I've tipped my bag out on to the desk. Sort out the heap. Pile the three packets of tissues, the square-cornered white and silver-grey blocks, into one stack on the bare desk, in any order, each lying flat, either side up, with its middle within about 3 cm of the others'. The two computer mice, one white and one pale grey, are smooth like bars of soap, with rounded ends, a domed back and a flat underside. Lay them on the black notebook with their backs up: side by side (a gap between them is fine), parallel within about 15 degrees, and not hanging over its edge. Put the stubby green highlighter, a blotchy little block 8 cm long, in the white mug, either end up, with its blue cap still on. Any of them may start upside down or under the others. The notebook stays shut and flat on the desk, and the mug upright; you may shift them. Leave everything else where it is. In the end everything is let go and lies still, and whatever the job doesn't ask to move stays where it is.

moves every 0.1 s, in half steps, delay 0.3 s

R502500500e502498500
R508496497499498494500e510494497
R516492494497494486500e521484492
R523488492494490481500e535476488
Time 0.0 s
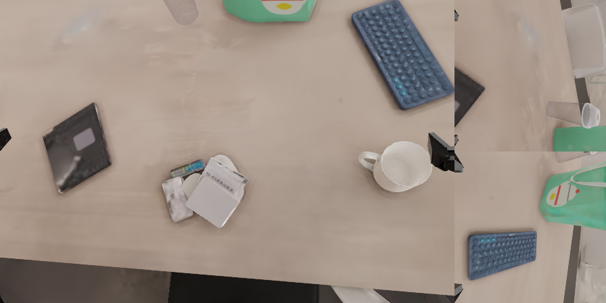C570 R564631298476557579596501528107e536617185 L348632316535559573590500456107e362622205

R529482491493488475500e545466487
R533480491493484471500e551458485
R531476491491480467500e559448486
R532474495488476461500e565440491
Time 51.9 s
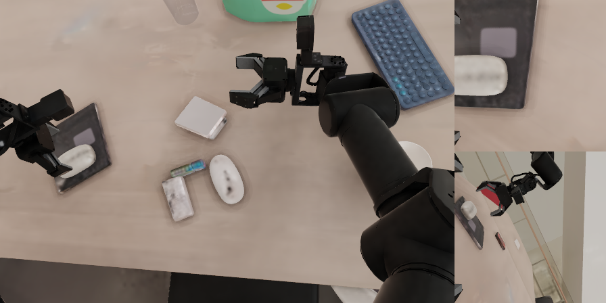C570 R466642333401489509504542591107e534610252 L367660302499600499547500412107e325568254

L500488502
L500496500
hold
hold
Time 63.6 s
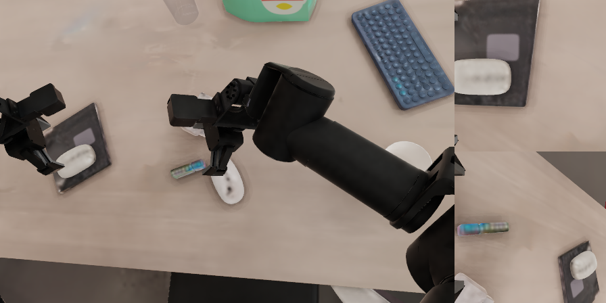C570 R450660297434572478476508597088e544605248 L367656303500600499547500412107e324565253

R487544491500498500473
R485548491500500500482
R485550491500500500494
R487540491
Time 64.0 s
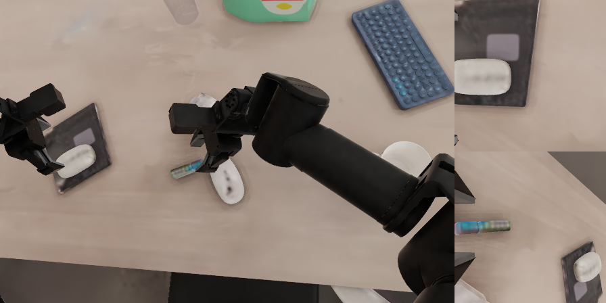C570 R447666297433571479475506597043e542608247 L367656303500600499547500412107e324565253

R491532493
R496518496500500498463
R500508498500500498463
R502502500500500500475
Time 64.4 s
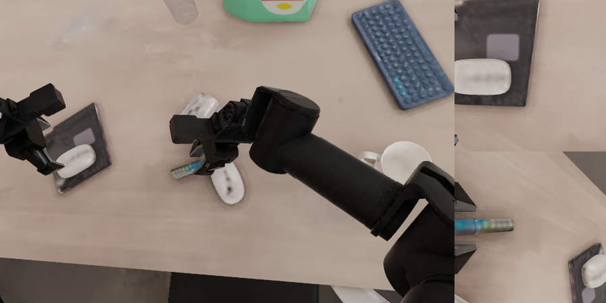C570 R444674295433571479475505597038e539610247 L367656303500600499547500412107e324565253

R500502500500500500484
R502502500500500500484
R502502500500500500484
R500490500
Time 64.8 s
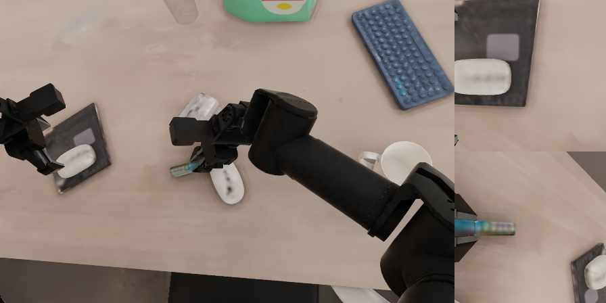C570 R444674295433571479475505597018e538610247 L367656303500600499547500412107e324565253

R500478500
R500458500
R500442502
R498418504
R498402502
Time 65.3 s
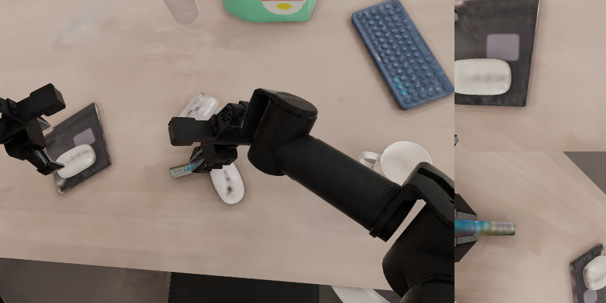C570 R444671295434572479476506597018e540609247 L367656303500600499547500412107e324565253

R498434504
R498474504
hold
hold
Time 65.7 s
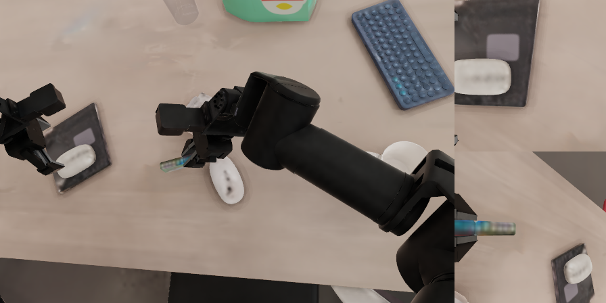C570 R444656295433571479475505597018e543606248 L367656303500600499547500412107e324565253

hold
R508498503502498498490e504494504
R533496511511492491490e521478508
R569494523524486481490e541456510
R604490534535480472490e559432510
R635484540541474464490e573412505
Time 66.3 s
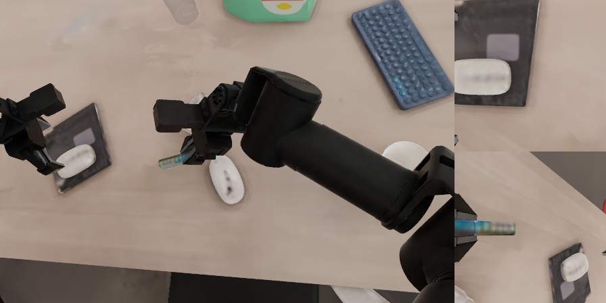C570 R447656296436574480473503596017e546603249 L367656303500600499547500412107e324565253

R663472540542470458490e580396494
R687458535541470452490e584384473
R703448523539474448490e581380451
R706436507535476448490e575384428
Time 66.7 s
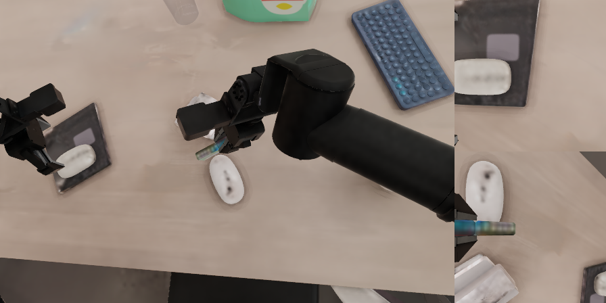C570 R473653303458591493455487588017e559588248 L367656303500600499547500412107e324565253

R702430489529480449490e563396405
R688428473523484451490e549414388
R666432455520488458490e534436378
R639440446517492466490e521458375
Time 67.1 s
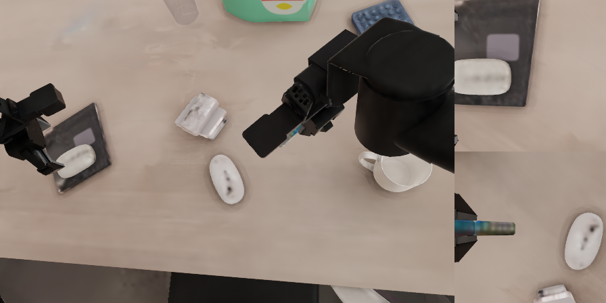C570 R515642305494599512435487575017e573567235 L367656303500600499547500412107e324565253

R609452443511496473490e508480383
R581464445510498477490e500498400
R554474454509498485490e493512416
R531482467507498491490e491516437
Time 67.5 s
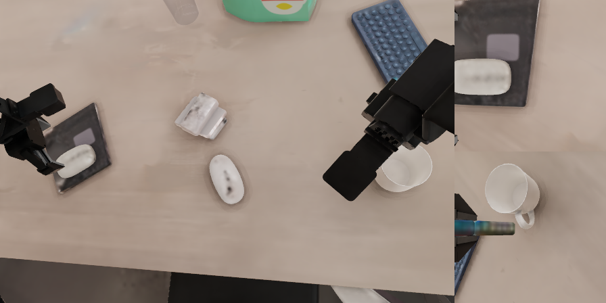C570 R545630294519595524428497569017e579557212 L367656303500600499547500412107e324565253

R516488482506498495490e494510464
R505496493e497504488
hold
hold
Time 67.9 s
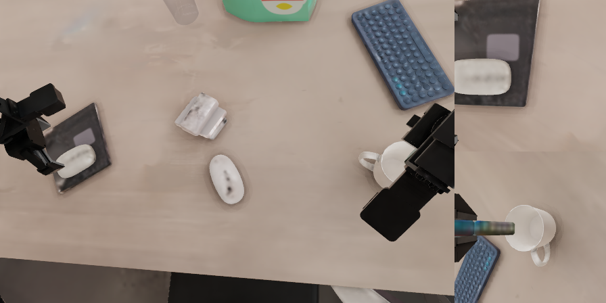C570 R553626287526592528427500568017e578557199 L367656303500600499547500412107e324565253

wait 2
R498520502
R498542504500502498490
R496558500
R496560498
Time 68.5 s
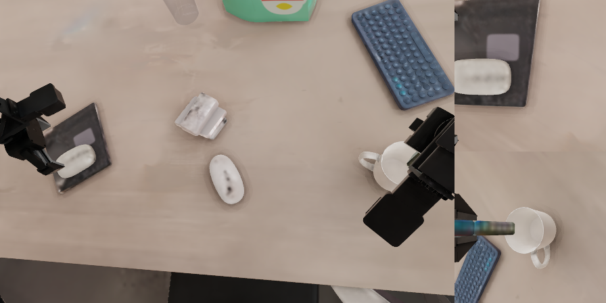C570 R553627288527592530427499568017e578558198 L367656303500600499547500412107e324565253

R498556496
R499554494
R500554496
R502554496
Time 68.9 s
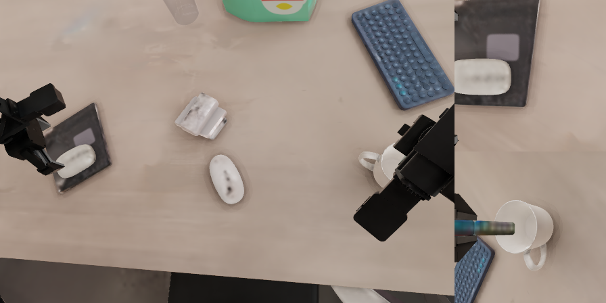C570 R552637288527592529427500569017e578558203 L367656303500600499547500412107e324565253

R501552494
R501552494
R499550494
R502546496
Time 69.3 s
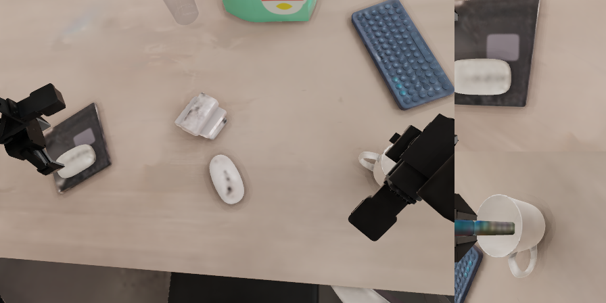C570 R552647288527592529427500569017e579559207 L367656303500600499547500412107e324565253

R502538496
R502532496
R502518496500500500514
R502508496500500500510
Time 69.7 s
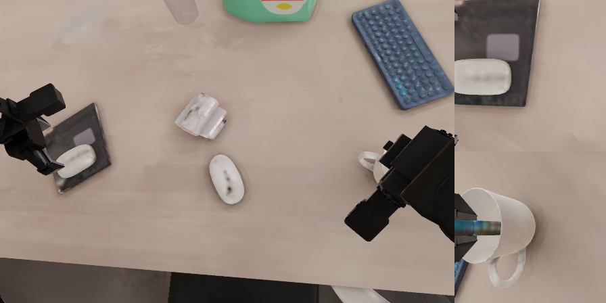C570 R552656288527592529427500569017e579559211 L367656303500600499547500412107e324565253

R502504498500500500508
R500504498
R502502496
hold
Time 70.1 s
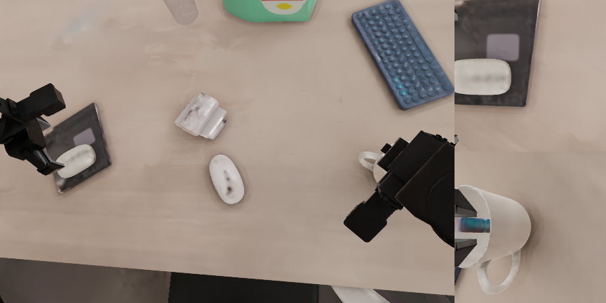C570 R552658288527592529427500568026e579560213 L367656303500600499547500412107e324565253

hold
R500480498
R500456500
R499436506502500500510
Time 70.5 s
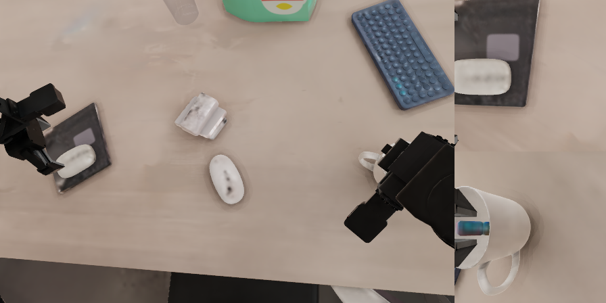C570 R552658288527592529427500569026e579559211 L367656303500600499547500412107e324565253

R499430508502500500511
R497430506502500500540
R499430508504500500540
R499456506504500502540
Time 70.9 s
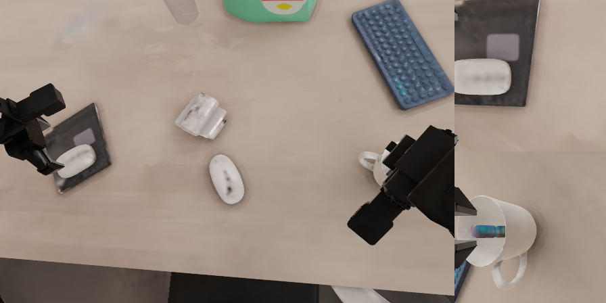C570 R553648287528592528427501568034e579559207 L367656303500600499547500412107e324565253

R499482506502500502540
R498496502500500500532
R498496502500500500519
R500496502502500500506
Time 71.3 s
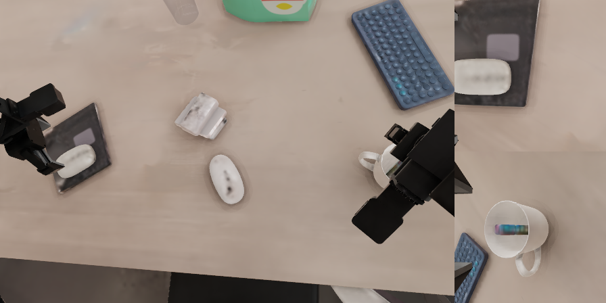C570 R553640287527592529427500569088e578558203 L367656303500600499547500412107e324565253

R500496502
hold
hold
hold
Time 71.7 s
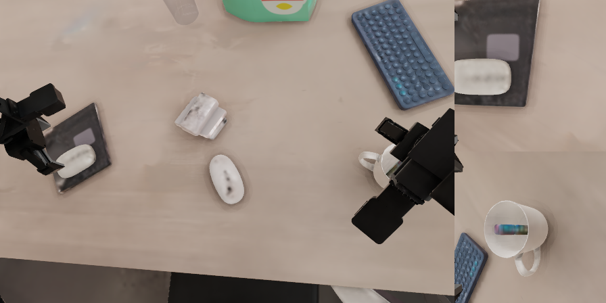C570 R553640287527592529427500569107e578558203 L367656303500600499547500412107e324566253

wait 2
L511502505500504500500e505502508
L538508516502514496500e512508523
L581516530503528492500e527516546
L620522536503540488500e543524564
L656524532503554486500e558528578
L679522520505564485500e573528585
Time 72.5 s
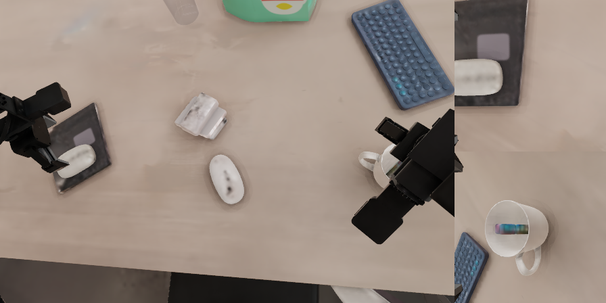C570 R552639287527592529427500568107e578558202 L375657306502600501539500408107e328567258

L695520500503574486500e589526587
L697518478501582490500e601524586
L688516455504588496500e613522579
L672514434504590502500e620516568
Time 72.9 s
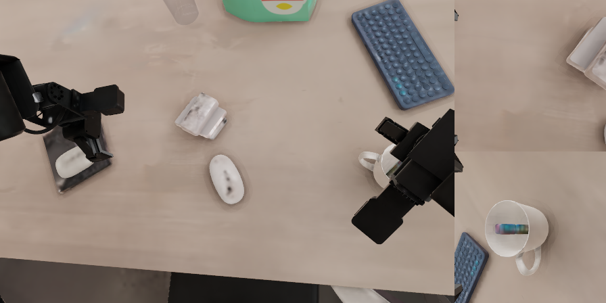C570 R552639287527592529427500568107e578558202 L410661311514599500495501400107e342572274

L647512423507588507500e620510556
L621510423509582509500e615506542
L593510426509574511500e602502530
L566510439509562513500e586500519
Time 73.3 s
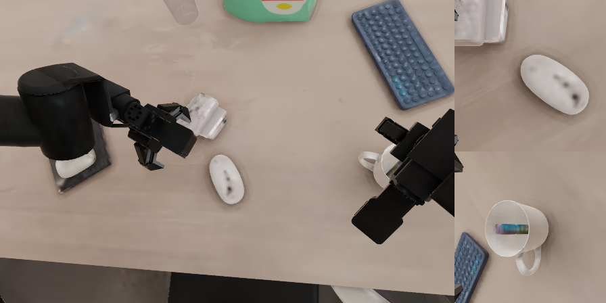C570 R552639287527592529427500568107e578558202 L445663300512599495436504423107e363576287

L544508455509546511500e566500511
L526504475507526505500e539498506
L509502489502510502500e516498502
hold
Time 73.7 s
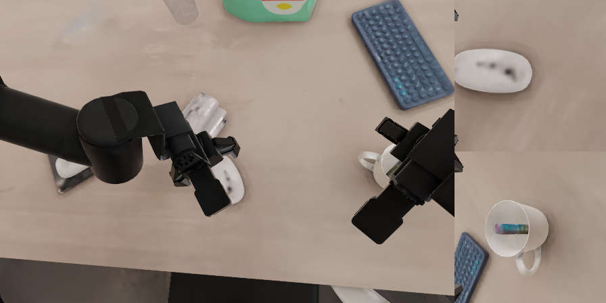C570 R552639287527592529427500568107e578558202 L460665288502600499409502459107e380576293

hold
hold
hold
L502512502500502502483
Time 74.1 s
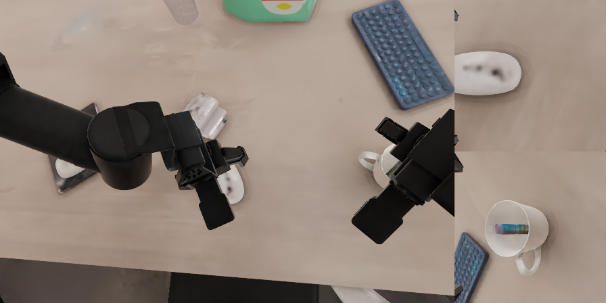C570 R552639287527592529427500568107e578558202 L461665286502600499407501462107e384576293

L504524502500502502483
L504532502500502502487
L502524500
L502524500500500502492
L502526500500500502492
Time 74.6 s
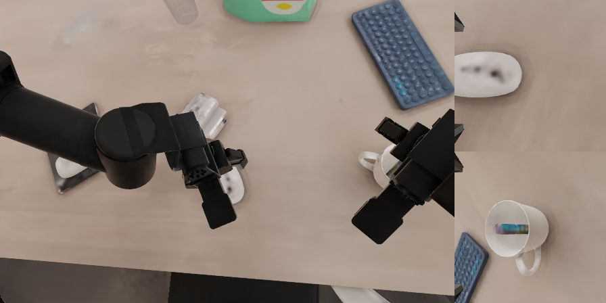C570 R552639287527592529427500568107e578558202 L462668287501600500407500464090e385577293

L502532498500500502494e503530490
L502520498e497528490
L501520494
L500524500
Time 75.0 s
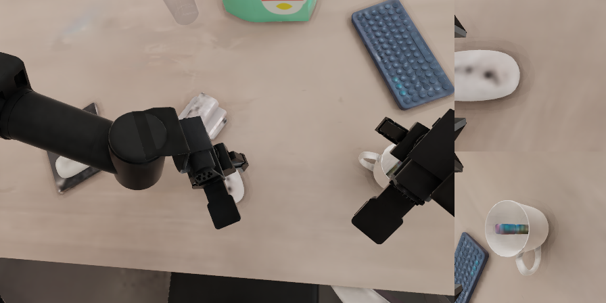C570 R552639287527592529427500568107e578558202 L462673288499600501407499464083e387580292

L500524500
L500520496
L502520498
L500514498500500498460e495518492
